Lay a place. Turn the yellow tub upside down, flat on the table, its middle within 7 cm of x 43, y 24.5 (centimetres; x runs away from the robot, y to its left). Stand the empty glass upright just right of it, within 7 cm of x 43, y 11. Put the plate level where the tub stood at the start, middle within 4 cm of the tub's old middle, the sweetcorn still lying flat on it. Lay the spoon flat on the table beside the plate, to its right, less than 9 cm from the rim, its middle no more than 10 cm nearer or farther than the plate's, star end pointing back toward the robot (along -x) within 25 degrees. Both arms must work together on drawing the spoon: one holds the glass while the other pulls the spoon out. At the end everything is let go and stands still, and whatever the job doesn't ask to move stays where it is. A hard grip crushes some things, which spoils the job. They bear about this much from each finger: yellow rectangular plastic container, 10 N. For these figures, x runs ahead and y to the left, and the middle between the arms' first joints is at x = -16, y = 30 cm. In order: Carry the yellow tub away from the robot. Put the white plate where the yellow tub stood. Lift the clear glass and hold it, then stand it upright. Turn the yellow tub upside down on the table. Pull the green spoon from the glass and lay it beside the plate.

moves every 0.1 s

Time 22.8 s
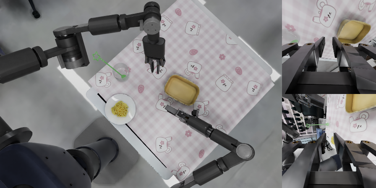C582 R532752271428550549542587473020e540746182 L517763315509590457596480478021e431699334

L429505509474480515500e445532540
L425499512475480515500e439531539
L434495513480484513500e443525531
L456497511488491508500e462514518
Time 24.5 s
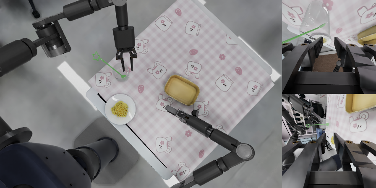C582 R532752271428550549542587473020e540746182 L487766318507571430600500509031e408713347

L500505498
L500504498
L500504499
L500504499
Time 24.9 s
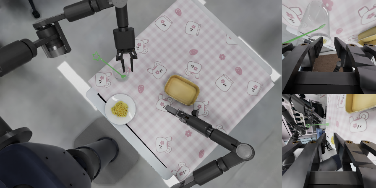C582 R532752271428550549542587473020e540746182 L487768317507571430600500509031e407714347

L500503499
L500503499
L500503499
L500503499
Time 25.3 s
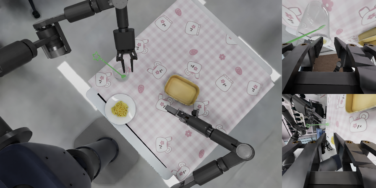C582 R532752271428550549542587473020e540746182 L487769317507571430600500509031e407714347

L500502499
L500502499
L500503499
L500503500
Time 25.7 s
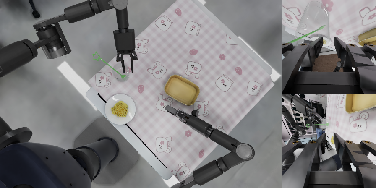C582 R532752271428550549542587473020e540746182 L487770317507571430600500509031e407715347

L500503499
L500502499
L500502499
L501502499
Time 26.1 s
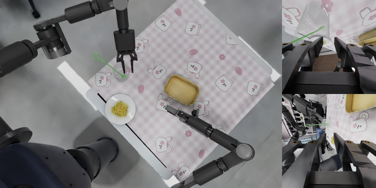C582 R532752271428550549542587473020e540746182 L487770316507571430600500509031e408715346

L500501500500500500469
L500500500500500500469
L500500500500500500480
L500501500500500500494
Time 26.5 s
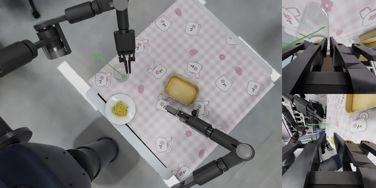C582 R532752271428550549542587473020e540746182 L488771316507571430600500509006e408715346

L500500500500500500494
L500500500500500500494
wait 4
R502503502499501498500e502499499
R509512507496504494500e506499495
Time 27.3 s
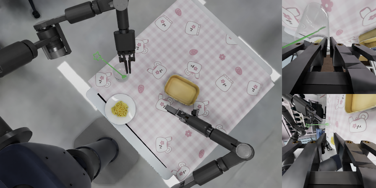C582 R533754271430552549543586471020e540746181 L488771316507571430600500509006e408715346

R520523513494508487500e513498489
R531532516493511480500e518498484
R541536516492513475500e523496479
R549535516494514472500e527494475
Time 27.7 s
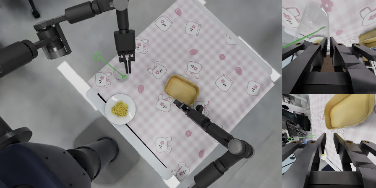C582 R548767279458574553559566454020e548745174 L488771316507571430600500509006e408715346

R554530514498513470500e529492471
R553524511501510469500e529491468
R547516509504508470500e529489466
R537507507507504472500e528487466
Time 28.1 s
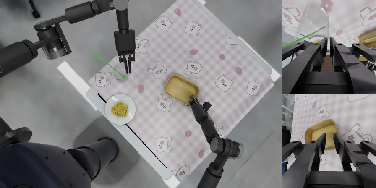C582 R568775286502580560574539445020e559741162 L488771316507571430600500509006e408715346

R525503503508500476500e525486467
R513501501508498480500e522486470
R504501498506497485500e517487476
R499500498505496489500e513490482
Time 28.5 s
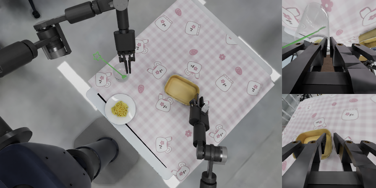C582 R573775287521569569584524451020e567737150 L488771316507571430600500509006e408715346

R498500498503497494500e507494489
R500501498e503497496
hold
hold
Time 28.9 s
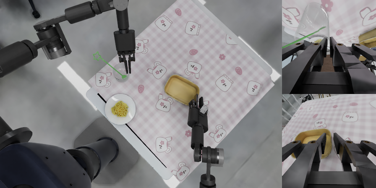C582 R573775287522567571585522453020e568735148 L488771316507571430600500509006e408715346

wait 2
R500506501
R499511503
R499514503499501500500
R499515503
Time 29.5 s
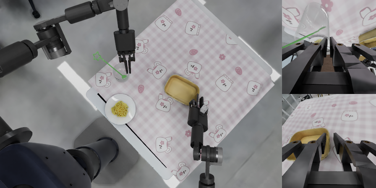C582 R574778287523567570585521452020e567736148 L488771316507571430600500509006e408715346

R498515504
R498515504e500500502
R498510502e502497502
R500503501499500500484
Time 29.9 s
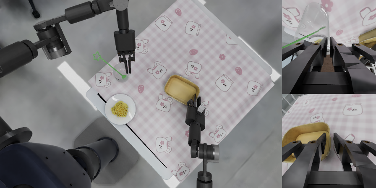C582 R573784288523568570585521452018e567737149 L488771316507571430600500509006e408715346

R501500500500500500484
R500499501500500500491
hold
hold
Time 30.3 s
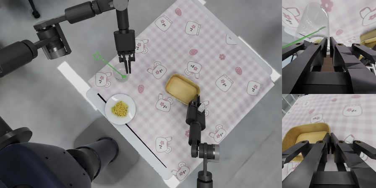C582 R574784288523568570585521452003e567736149 L488771316507571430600500509006e408715346

hold
R500485500
R500470500
R501453501
R501444501
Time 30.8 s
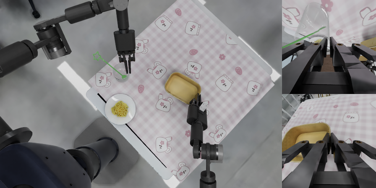C582 R572771288522569569585521452003e570731152 L488771316507571430600500509006e408715346

R502440502
R502438503e520466514
R502444503e518466513
R503450502
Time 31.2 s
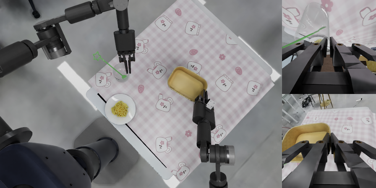C582 R573750289522568569585521452003e577721157 L488771316507571430600500509006e408715346

R502471502496484483500
R501490502491468467500
R502499499488465463500e517463493
R503498499488466463500e516461494
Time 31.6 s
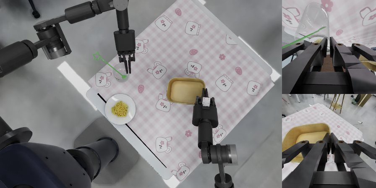C582 R572743289522568570596474495003e583707157 L488771316507571430600500509006e408715346

R504497499488465462500
R503498499488465462500
R503498499489465463500
R502499500488465463500
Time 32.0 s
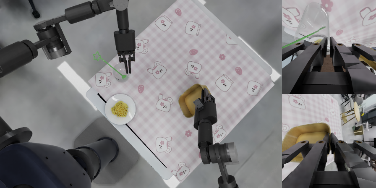C582 R572743289522568570555432549003e587695156 L488771316507571430600500509006e408715346

R503499499488465463500e506465500
R501498500488464463500e505464500
R503498499488465462500
R502498500489465462500
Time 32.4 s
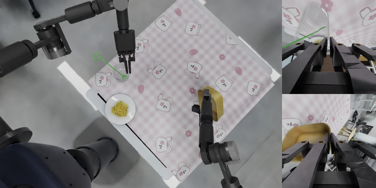C582 R573743288523568570478434572003e589682155 L488771316507571430600500509006e408715346

R501498501489465463500
R502498500488465463500
R502486500493481480500
R502474500499497496500
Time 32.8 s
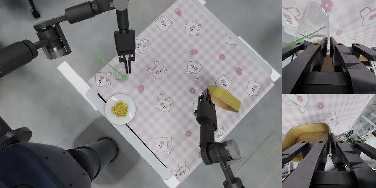C582 R574740288523568569432460561003e589672156 L488771316507571430600500509006e408715346

R501481501e499483500
R501494501e499489501
hold
hold
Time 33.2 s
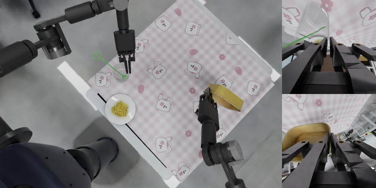C582 R574737289523568570431460561003e589669156 L488771316507571430600500509006e408715346

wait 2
Re500500501
R502502503501500498500e500503502
R504505507502500497500e500507503
R505509509502499497500e499511504
R506512511503499496500e499515505
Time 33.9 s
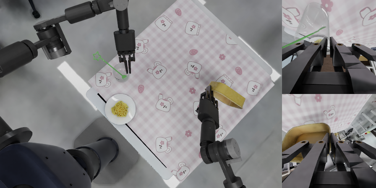C582 R576739292526564572429462559003e589672157 L488771316507571430600500509006e408715346

R507514514505500495500e499518506
R505517515505499494500e498521507
R504519516505498493500e497524508
R501520517506497494500e496527507
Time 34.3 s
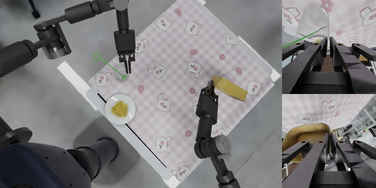C582 R579744299531554578424464555003e588680160 L488771316507571430600500509006e408715346

R497520516506497494500e495529507
R494522515506496493500e494530507
R488522517507495492500e493532507
R485523515506494493500e491534506
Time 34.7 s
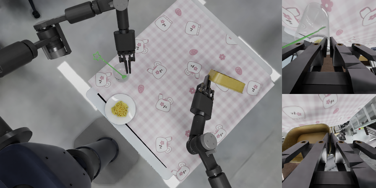C582 R577751306531542585417468546003e585693163 L488771316507571430600500509006e408715346

R478524514506493493500e490534505
R476523512507493493500e489534504
R470523511506492493500e488534503
R467524508505491494500e487534501
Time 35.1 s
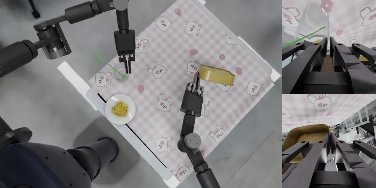C582 R567759312525530592409474533003e581706164 L488771316507571430600500509006e408715346

R464523506505491495500e486533500
R463523503505491495500e486531499
R460522502504491495500e485530499
R460521500503491495500e485528499
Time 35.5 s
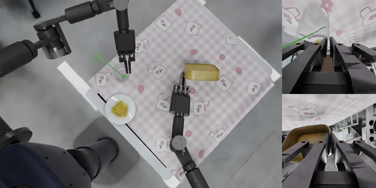C582 R551767314514521597404480518003e575718164 L488771316507571430600500509006e408715346

R461520498503492496500e486525498
R465518497503493496500e486522498
R467516497502493497500e488520497
R471514496502494498500e489516497
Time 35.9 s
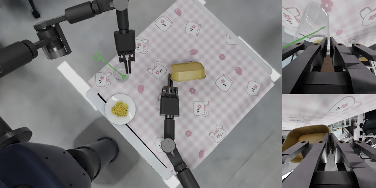C582 R537773313504516599401486507003e570727163 L488771316507571430600500509006e408715346

R477511496501496498500e491513498
R482509497500497498500e493509498
R490505498e496505499
R496502499e499502500
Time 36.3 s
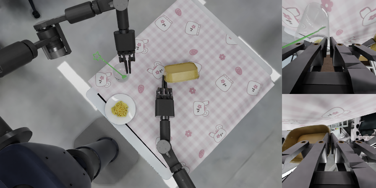C582 R531775312501515599401487503003e567731162 L488771316507571430600500509006e408715346

hold
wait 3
R501506501501499500500
R500512501
R501517499
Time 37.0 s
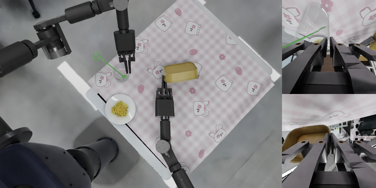C582 R531778312500514599401488502003e566733161 L488771316507571430600500509006e408715346

R500512500
R500506500500500500517
R500501500500500500517
R500500500500500500513
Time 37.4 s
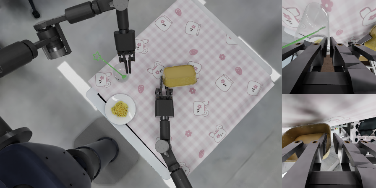C582 R531781312500514599401488502017e564735161 L488771316507571430600500509006e408715346

hold
hold
hold
hold
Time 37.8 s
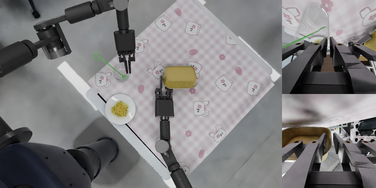C582 R531781312500514599401488502018e564735161 L488771316507571430600500509006e408715346

R501500494497500499500
R502501488493500499500
R503499486492499499500
R504498487493499498500
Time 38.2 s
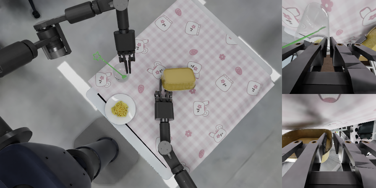C582 R531782308500524597401488503018e570726163 L488771316507571430600500509006e408715346

R504498489494500498500
R503500489493500498500
R502503488491500498500
R503503489490500498500
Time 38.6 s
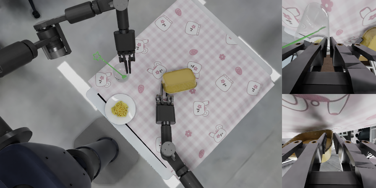C582 R532784302501536593401491505018e576715166 L488771316507571430600500509006e408715346

R502502492492499498500
R502500491492499498500
R503502488490500498500
R503501489489500497500
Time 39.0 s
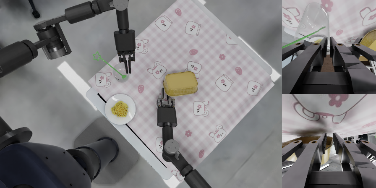C582 R534786298502547588400493506018e580703171 L488771316507571430600500509006e408715346

R502499494493499498500
R501498495497499499500
R503503489496500499500
R502503489496500499500
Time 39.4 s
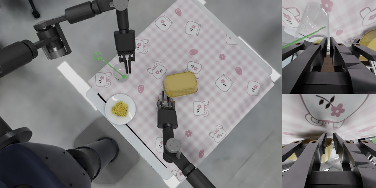C582 R534787293502556583400496506018e581694174 L488771316507571430600500509006e408715346

R503501491
R503503488
R502503490
R502502490
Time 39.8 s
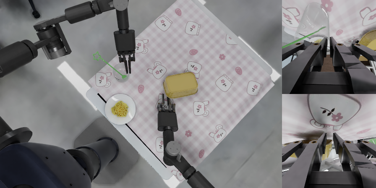C582 R534787290502556583400497505018e582693172 L488771316507571430600500509006e408715346

R502500488
R503500485
R503500485
R504500485
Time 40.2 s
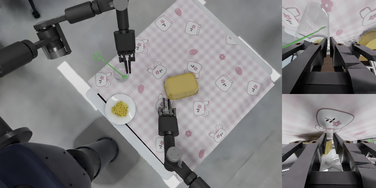C582 R535786284502556583400497505018e584693168 L488771316507571430600500509006e408715346

R502500491
R503492486e505488493
R504483478e508480487
R496478494
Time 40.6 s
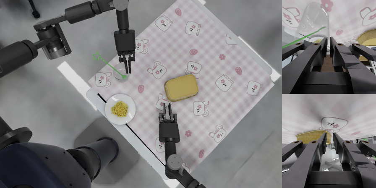C582 R536783277503557582400496506018e585689165 L488771316507571430600500509006e408715346

R485479514
R472473528
R466468533
R466469533501499500511
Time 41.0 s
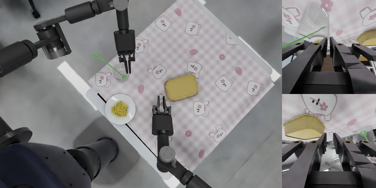C582 R526773287503557582400496506019e581683176 L488771316507571430600500509006e408715346

R469472530501499500511
R482484517501499500508e488487522
R494494505e495493509
hold
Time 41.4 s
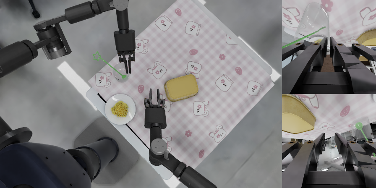C582 R519767293502556583400496505027e577679185 L488771316507571430600500509006e408715346

hold
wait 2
R497499502500501501500e498503502
R487497508501504506500e495511506
R473494515501507514500e491521510
